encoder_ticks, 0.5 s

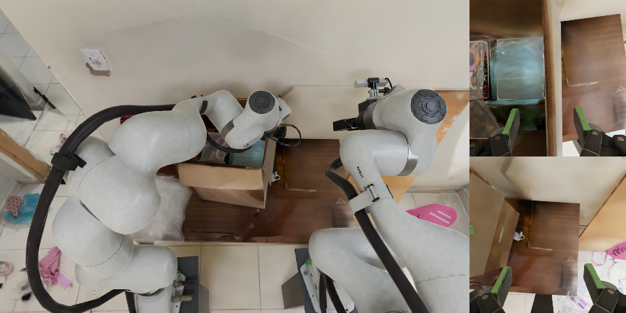R joints -4 -63 -7 -160 -3 127 -6, 351 -365 591, 50 -1 -87, 1 -100 2, 91. L joints -4 7 -41 -126 21 148 -47, 448 -125 419, 30 -15 -94, -22 -97 8, 71. Camera -136 18 1304, 50 -2 -87, -7 -100 -2
2007,1330,1970,228,2011,3491,1980,91,1997,2129,1584,617,2291,3734,1514,71

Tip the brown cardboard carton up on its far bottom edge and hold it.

2007,1330,1970,228,2011,3491,1980,91,1988,2143,1592,624,2317,3744,1494,71
